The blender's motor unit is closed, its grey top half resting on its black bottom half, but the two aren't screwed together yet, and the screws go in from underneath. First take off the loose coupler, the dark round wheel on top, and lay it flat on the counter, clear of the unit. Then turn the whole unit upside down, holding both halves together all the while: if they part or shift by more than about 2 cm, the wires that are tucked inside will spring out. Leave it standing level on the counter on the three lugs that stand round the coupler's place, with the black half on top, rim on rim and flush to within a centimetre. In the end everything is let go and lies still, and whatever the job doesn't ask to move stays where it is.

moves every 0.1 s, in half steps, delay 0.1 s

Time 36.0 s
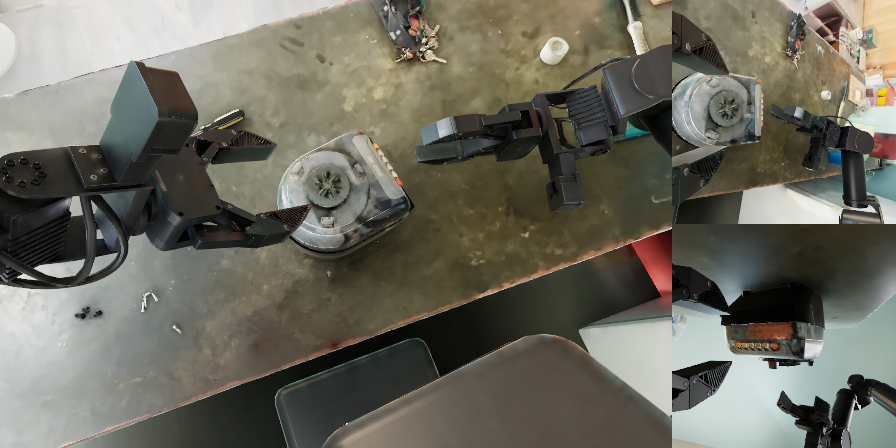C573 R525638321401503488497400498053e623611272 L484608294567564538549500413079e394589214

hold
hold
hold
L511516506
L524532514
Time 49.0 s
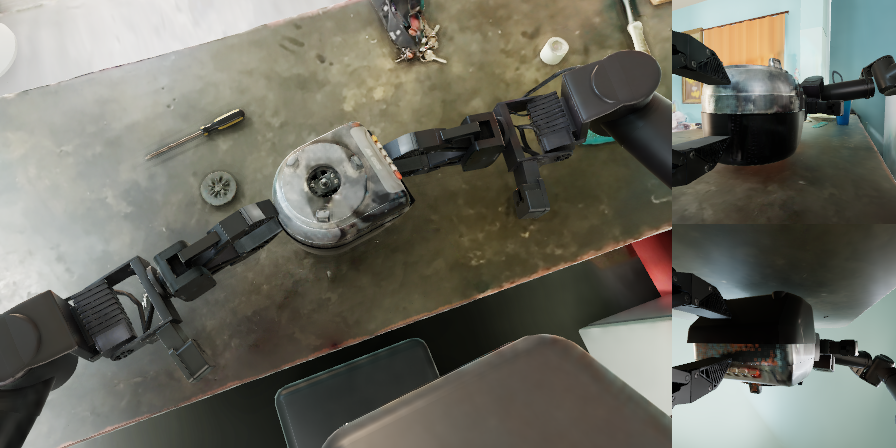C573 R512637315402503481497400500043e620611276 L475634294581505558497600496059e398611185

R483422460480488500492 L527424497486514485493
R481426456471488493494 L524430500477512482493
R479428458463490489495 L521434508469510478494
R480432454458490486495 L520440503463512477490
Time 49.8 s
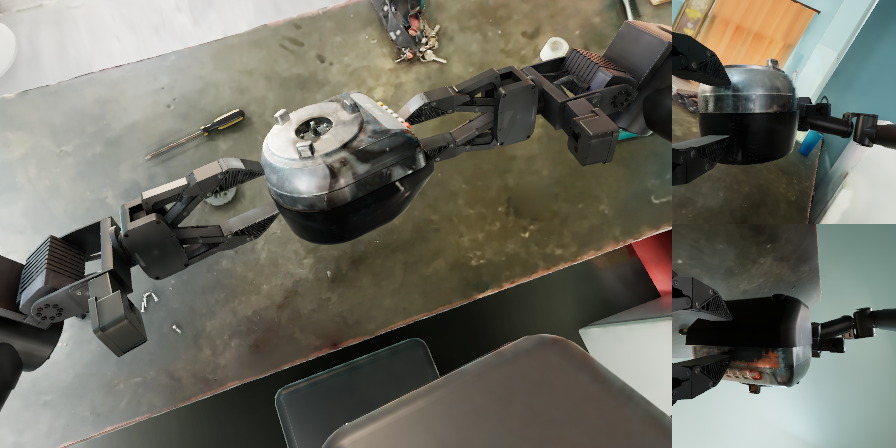C573 R515617312404514475474421556040e628594275 L476614295590508544521579443057e395605190

R479444413436490483500 L524460454440514471490
R479452403430490482490e533468463 L525470441434514470490
R479462399428492481490 L526478434430516471490
R480472397424492480490 L527488428428516471490
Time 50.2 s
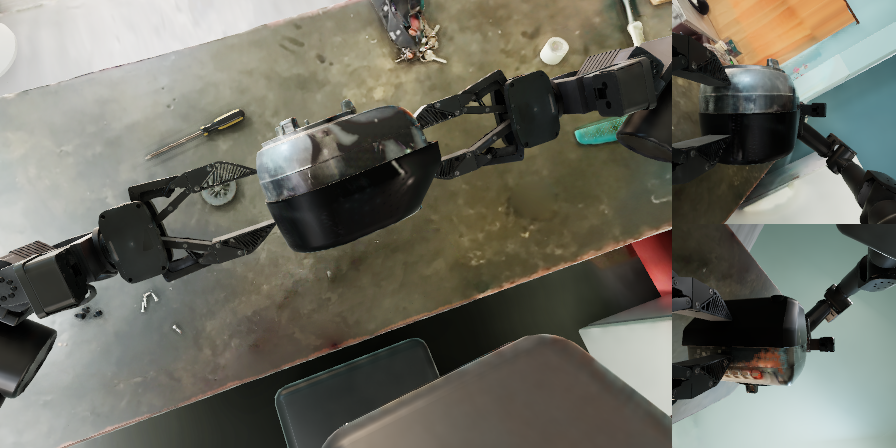C573 R517611300406514468465466587040e636586267 L477609287594508534530535411055e393598185

R479476399422492480490 L527494428426514471490
R476486404420492480490 L527502428424514470493
R474492408420494480504 L525506427424514470495
R474504418422494480500 L526510435426512471495
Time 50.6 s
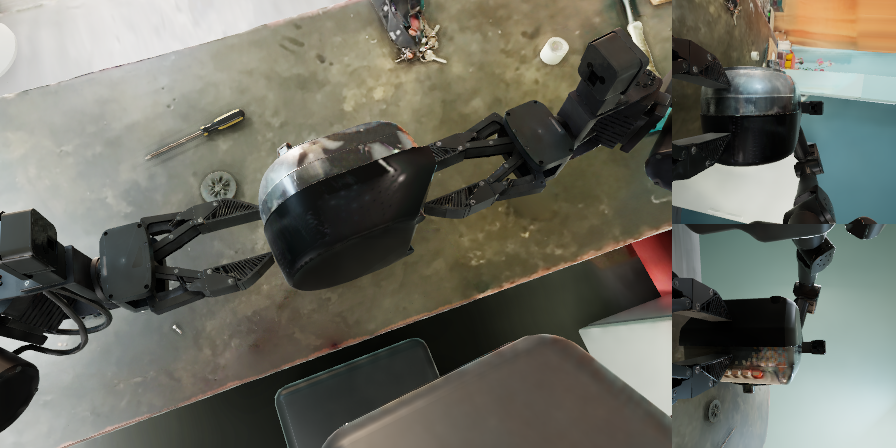C573 R518610288408508462465528590039e640579261 L477612276596505526527474407052e391589180

R474512428424492480500 L526514444428510471495
R474518443428492483500 L526518456430508469506
R472520452432494484500 L524518466434508470500
R469526466436494483500 L524520480440506471500
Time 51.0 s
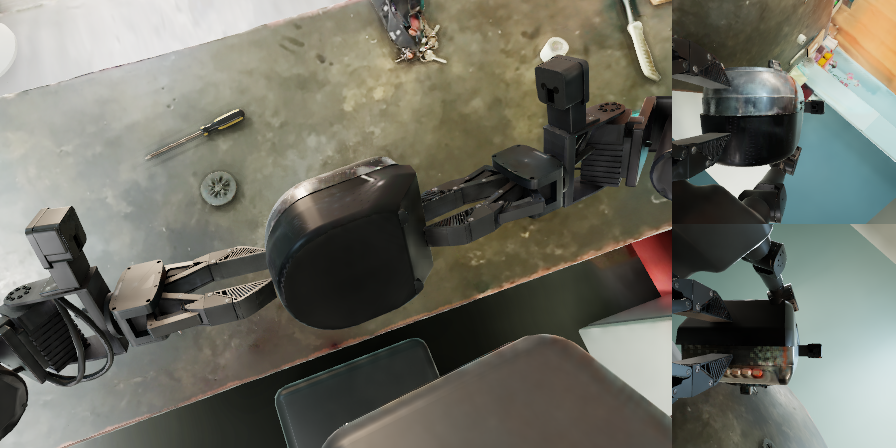C573 R519616280409501459474575561038e640580261 L478620268597501523516425435052e391588179

R470526474440494483500 L522518490444506472500
R467526480444494486500 L519516495450504475500e509560520
R469526482448494487500 L518516499456504476500e513562521
R467530482453494488500 L520518502458502474500
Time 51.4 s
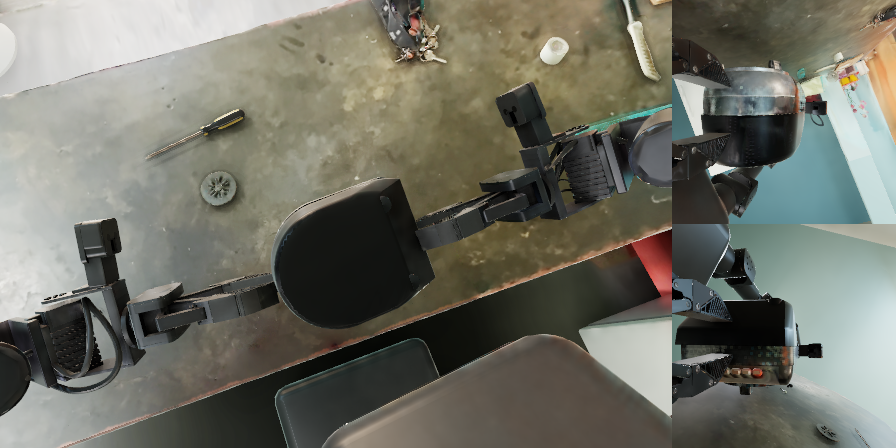C573 R518625281409497459486596525038e637586266 L478629267597497523504405470052e392595182

R469530480457494490500e473558524 L520520503459502477500
R469528480465496494500e475558518 L519516505471502481500
R469526480472496497500 L519514507481502482500
R473520481482496501500 L519506505488502486500
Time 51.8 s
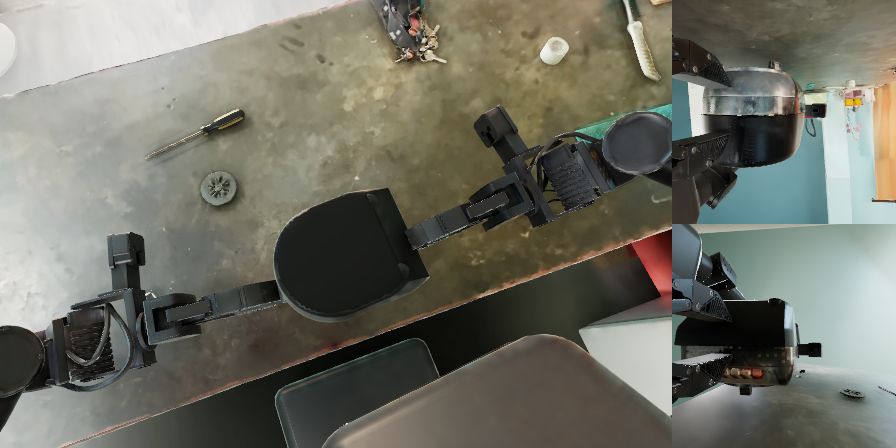C573 R518634282409496460495600502037e633594269 L478638267597495524497400495052e394603185

R473514483489496504500 L519502509496500487500
R475508481493496505500 L517494507500500490500
R479502482495498505500 L517490505502502490500
R481500480497498504500 L516488503503502492500
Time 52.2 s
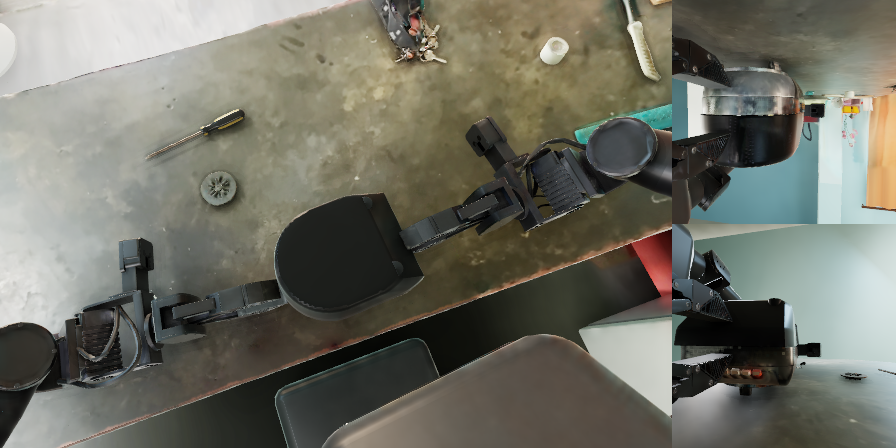C573 R517639283408496461496600499037e631597270 L478643268597495525496400498052e395606186

R485502483 L514488502501502494500
R500500500500500500500 L500500500500500500500
R500500500 L500500500
hold
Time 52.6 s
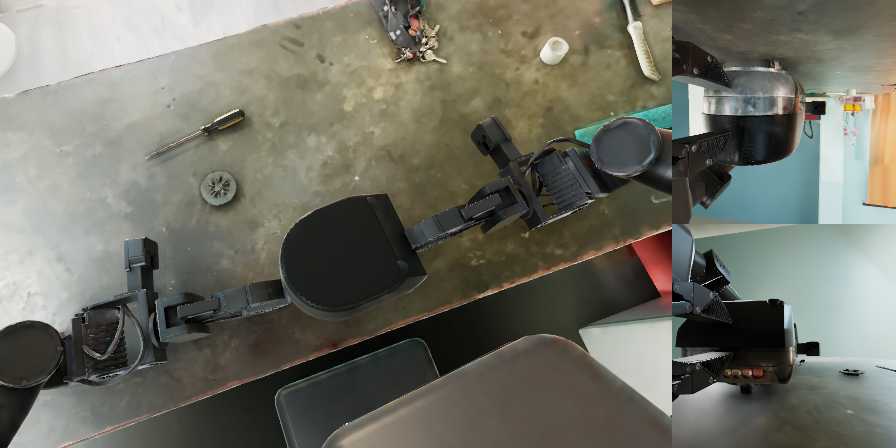C573 R519639283408496461497600499033e632597270 L479643268597494525495400498049e396607187

hold
hold
hold
R506498503500500500514 L496498499500500500514
R509498504 L492498497
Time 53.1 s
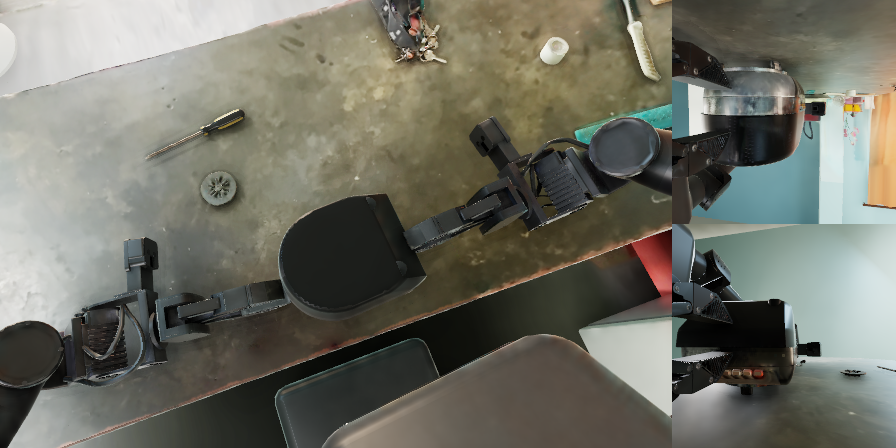C573 R519639283408496460496600498036e632597270 L479643267597494525494400498052e395607187

R519500507500500500507 L483496493500500500507
R527498511 L473498491
R538488517500502500508 L460492487500500502508
R547478521502502500509 L450482485498500502509
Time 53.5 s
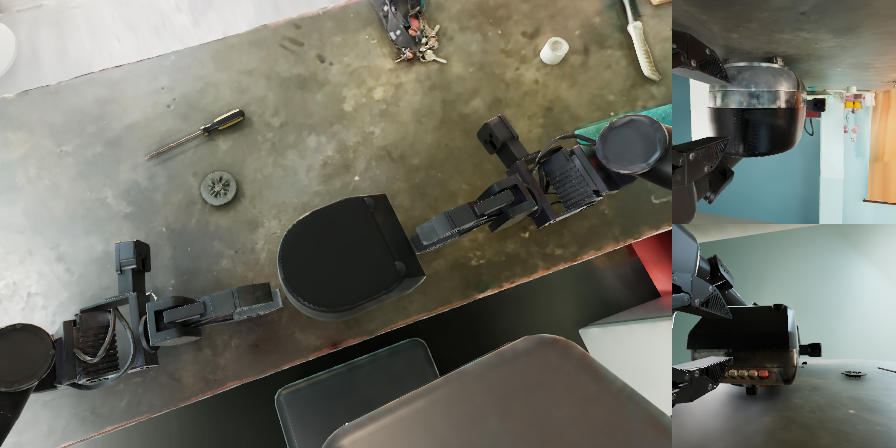C573 R524637284408495460495600497046e633594269 L475640265597492524492400497061e394604185

R547470521502502498517 L448474487499498504517
R543464520502500498513 L451468489501498504513
R530470515502500498512 L465472492500500502512
R518480511502502498507 L476478496500500502507
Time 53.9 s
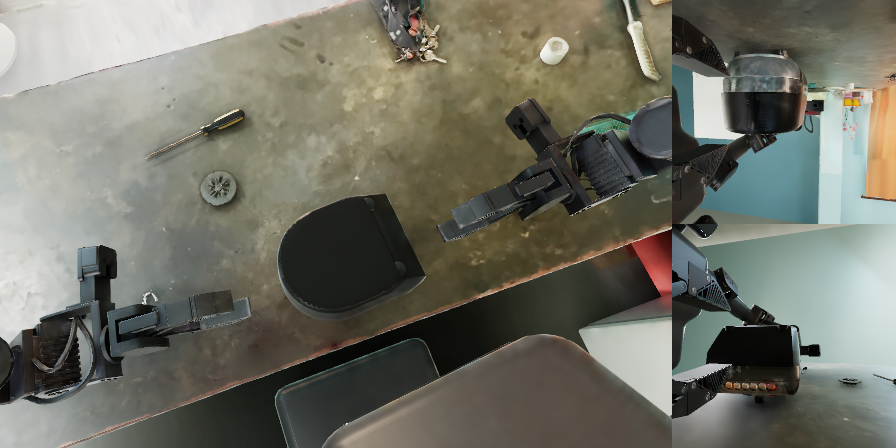C573 R533631288408496460496600498063e635589267 L466634262597493524493400498078e393598183

R509488506 L488490500
R504496503 L494498501
hold
hold
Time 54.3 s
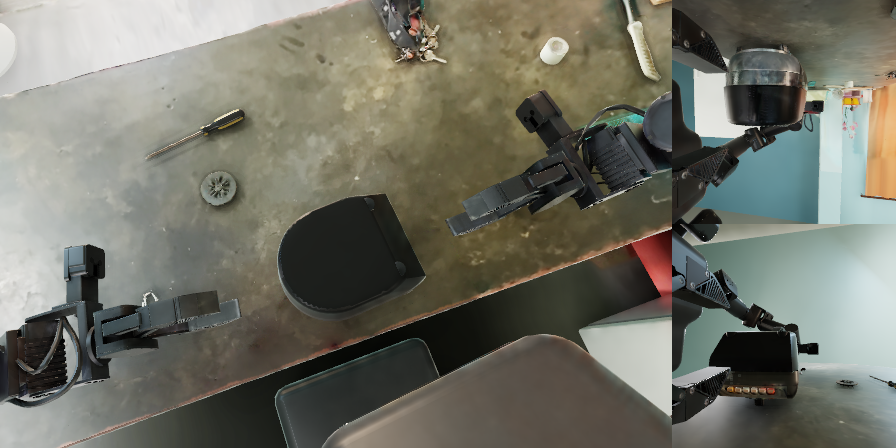C573 R534630288408496461496600498067e636588267 L465633262597493525493400498082e392596182

hold
hold
hold
hold
